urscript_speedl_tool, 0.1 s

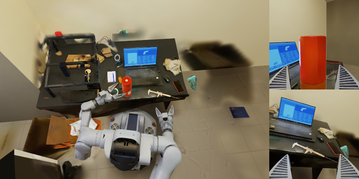R 271 1139 509, 8 38 92, 96 -27 3, 119. L -91 1150 691, 83 0 56, 56 0 -83, 119. Camera 1329, 2 86 51, 100 -2 0

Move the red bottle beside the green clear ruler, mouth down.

speedl(in_tool([0.000, 0.000, 0.000, 0.00, 0.00, 0.00]), a=5) # right
rq_move(0) # right
speedl(in_tool([0.126, -0.006, -0.118, 0.00, 0.00, 0.00]), a=5) # left
rq_move(0) # left
